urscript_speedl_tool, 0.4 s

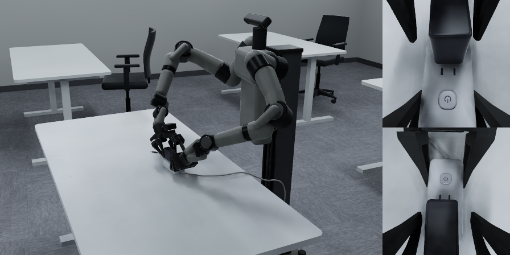R -94 765 1775, 35 76 -54, -84 0 -55, 55. L -60 803 1724, -40 66 64, 85 0 52, 50. Camera 826, 0 34 94, 100 0 0

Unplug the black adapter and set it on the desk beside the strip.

speedl(in_tool([-0.002, -0.001, 0.006, -0.01, 0.01, -0.01]), a=5) # right
rq_move(219) # right
speedl(in_tool([0.000, 0.000, 0.000, 0.00, 0.00, 0.00]), a=5) # left
rq_move(224) # left
